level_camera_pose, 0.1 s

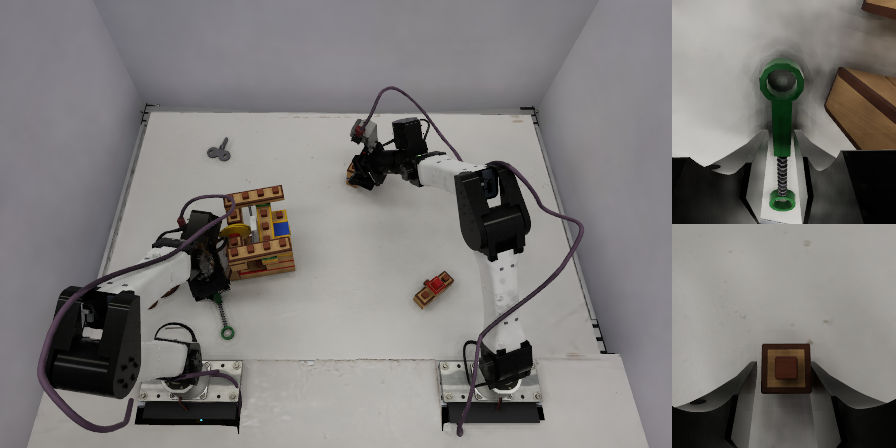R 64 926 670, -78 52 35, 42 2 91, 42. L -263 949 357, -11 96 24, 93 1 38, 24. Camera 965, 1 87 49, 100 -1 0
R516732417422552535542502591042 L434737339489596524593501538024

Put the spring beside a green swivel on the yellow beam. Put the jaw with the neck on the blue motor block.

R514730419422550537543501590042 L435737339490597524593500536023
